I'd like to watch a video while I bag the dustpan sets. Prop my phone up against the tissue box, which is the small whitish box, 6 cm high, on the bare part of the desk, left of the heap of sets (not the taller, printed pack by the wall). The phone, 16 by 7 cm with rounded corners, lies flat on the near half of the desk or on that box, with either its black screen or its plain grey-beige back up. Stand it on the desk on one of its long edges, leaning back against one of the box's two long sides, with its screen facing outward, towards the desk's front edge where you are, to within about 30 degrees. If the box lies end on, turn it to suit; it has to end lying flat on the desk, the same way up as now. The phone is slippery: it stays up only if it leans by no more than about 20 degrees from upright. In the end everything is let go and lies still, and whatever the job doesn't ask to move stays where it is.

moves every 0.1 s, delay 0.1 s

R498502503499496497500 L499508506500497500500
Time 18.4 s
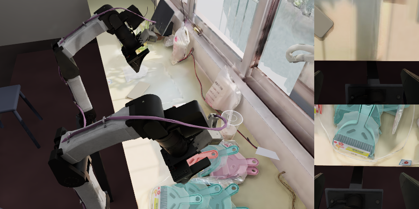C543 R516655346542590513529501404087 L478654477545589513529499404087

R496504506499492495500 L497517512501494499500
R494502508498487491500 L495527519501490499500
R491497511498484487500 L489528522502487498500
R491494510499485488500 L489520518502488497500
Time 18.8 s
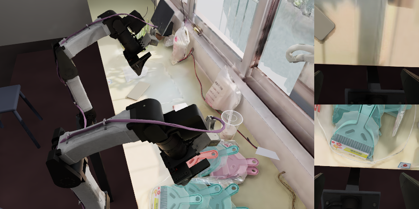C543 R516658347545588515536497407087 L479662482544589515535499406087

R491496511499484489500 L488520520502487497500
R493499513499483489500 L490523523502486497500
R492500514499483489500 L489525523502486498500
R491498514499482488500 L489527523502487499500
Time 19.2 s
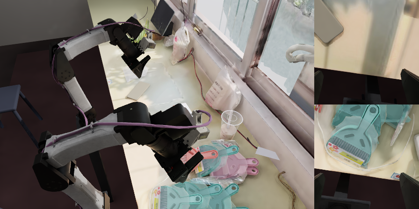C543 R513660350550584520549491413087 L477672490543588522546499411087

R491497514499482488500 L488527524502486498500
R492498513499483489500 L488524523502487498500
R492499514499482489500 L488525523502486498500
R492499514499482488500 L489526524502486497500
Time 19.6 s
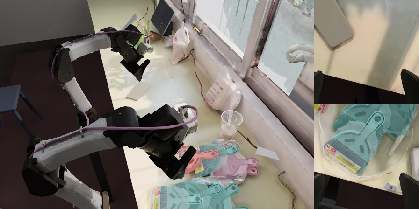C543 R511661353555580526560484421087 L475682497541587528556500417087

R492498514499482488500 L489526523502486498500
R491498514499482488500 L489527522502485498500
R492499515499481488500 L490530524502484498500
R492499514499482489500 L489530522501485499500
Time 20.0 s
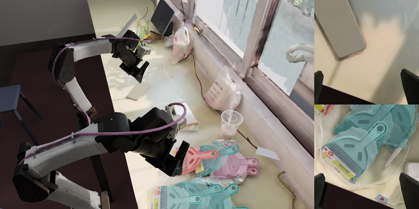C543 R509663356558575533570476432087 L473691505541584536567500426087

R492499515499482489500 L488532520500484500500
R492498515499483489500 L490531518500484500500
R492498514499484489500 L490529516500485500500
R495496511500487492500 L491521511499488501500
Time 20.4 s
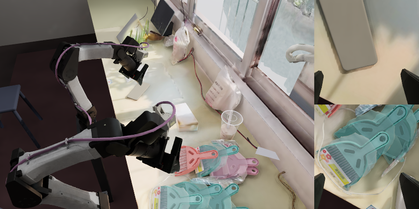C543 R507665359559570540577468445087 L471702512536583542577499436087

R495496510500488492500 L492517509500489500500
R496496510500489492500 L494515509501489500500
R495497510500489492500 L493516508500489500500
R495495510501490493500 L492515506500490500500
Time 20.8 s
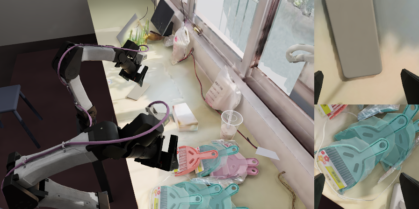C543 R506666361559568543579463451087 L471705513533583545581499441087

R496495509501491494500 L493512506500491500500
R496495509501491494500 L494510505500491500500
R496495509501491494500 L494511505501491500500
R496495509501491494500 L494512504501491500500
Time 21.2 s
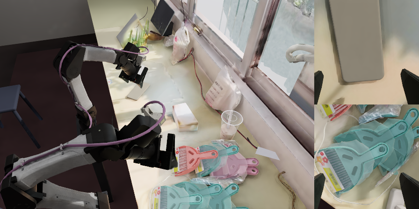C543 R505667362558567546581461456087 L471708514531582547584499446087

R496495509501491493500 L494512503500491500500
R497495508502493494500 L495508503500493501500
R497494507502494496500 L496505502500495501500
R498493507502495497500 L497503502501496500500
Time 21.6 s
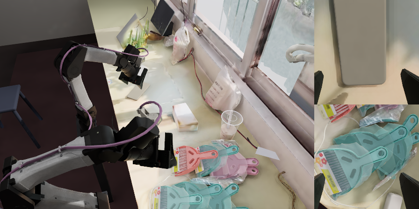C543 R505667363558566549582458460087 L470710515529583549587499451087

R498493506502496497500 L497503502
R499493505502497497500 L497503501
R498494505502497497500 L497502501
R498494505502497497500 L497502501
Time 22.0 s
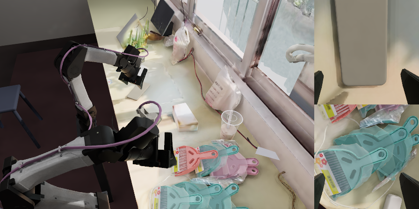C543 R505667363557566549582458461087 L470711515529583549587498452087

R498494505502497497500 L498501502
R498494505502497497500 L498501501
R498494505502497497500 L498501502
R499494504502497498500 L498501502
R499497503 L498501502
R500498502 L498501502
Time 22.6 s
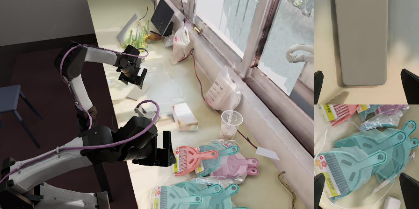C543 R504666364557564551582457462087 L470711515528583549588498452087

R501498501 L498501502
R501498500 L498502501
R501498500 L498502500
R501498500
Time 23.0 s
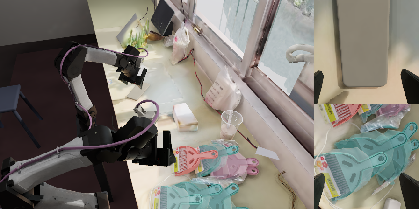C543 R504666364557564552582457462087 L469711515528582550588499453087

R501498500
R501498500
R501498500
R501498500
R501498500
R501498500 L503505503
R501498500 L505511506
R501498500 L504512504
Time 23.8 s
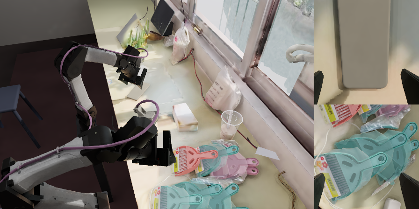C543 R504666364557564552582457462087 L470712517528581551588498453087

R501498500 L502515501
R501498500 L502514502
L502514502
R501498500 L501513500
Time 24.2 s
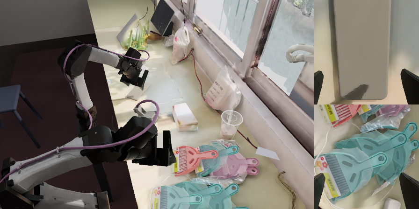C543 R504666364557564552582457462087 L471716518528581551589499453087

R501498500 L501511500
R501498500 L500510500
R500498500 L500511500
R500498500 L500512499
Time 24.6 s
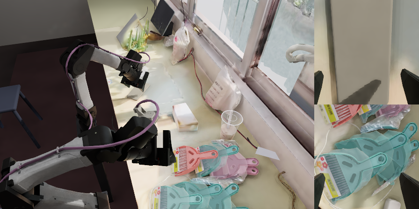C543 R504666364557564552582457462087 L472719518528581551589499454087

L500509499
L500506498
L500503499
L500502499
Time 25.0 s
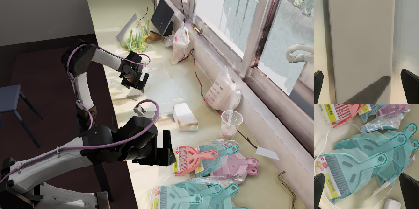C543 R504665364557563552582457462087 L471721518527582550589499454087

L500502499
L500502499
L500502499
L500502499
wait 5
L500504500
L500508500499501500500
L500509500
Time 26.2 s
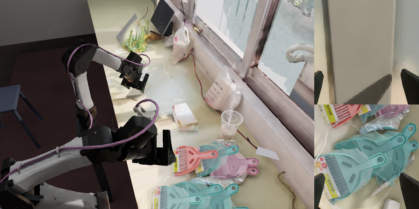C543 R504665364557563552582457463087 L471723518527582550589499454087

L500508499
L501507499
L501506499
L501507499
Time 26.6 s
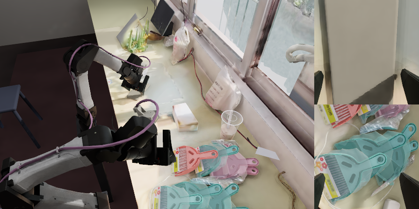C543 R504665364557563552582457463087 L471725518527582550589499454087

L501507499
L501505499
L500505497
L500505497
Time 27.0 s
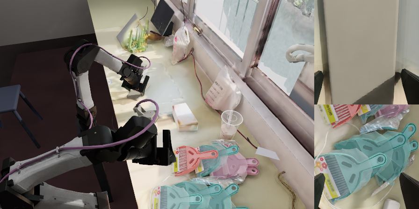C543 R504665364557563552582457463087 L472725518528582551589499454087

L500505497
L500505497
L500505497
L500505497
L500505497
L500505497
L499505497
L499505497
L499505497
L499505497
L499505497499501501460
L499505497499501501460
L499505496498501501460
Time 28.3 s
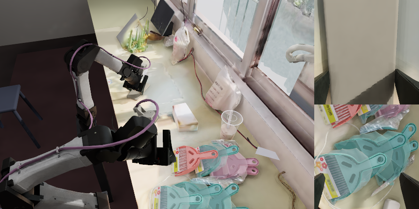C543 R504665364557563552582457463087 L472725519528581551589499454071

L498505496498501501460
L498505496498501501460
R500502505501497498500 L497490493
R500504510502493496500 L497476491
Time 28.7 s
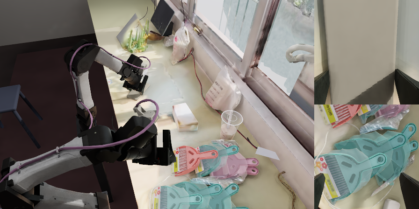C543 R505664365558561553581455463087 L471725518527582550589500454072

R499508513502490495500 L498461489
R495515515502488497500 L503448492502503498490
R494517516501487497500 L511438497505504494490
R493518517502487497500 L518430499507507491490
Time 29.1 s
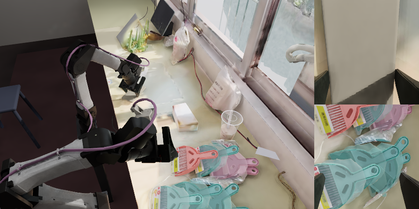C543 R506665369557555561581450470087 L466719510521589542588502452072

R493518518502486497500 L521426497507510490490
R493518518502486497500 L520428492505513491490
R493516514501489499500 L518442496505511491490
R492516515501488498500 L518444493504514491490
